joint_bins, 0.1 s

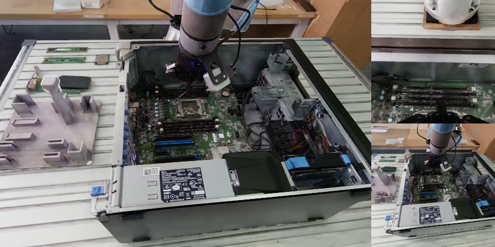R joints 64 -99 136 -110 -99 -25, 279 -33 80, -32 0 -95, 0 100 0, 0. Camera 741 -125 493, -62 13 -78, 12 99 7

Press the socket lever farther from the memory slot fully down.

130 131 129 126 128 130 0
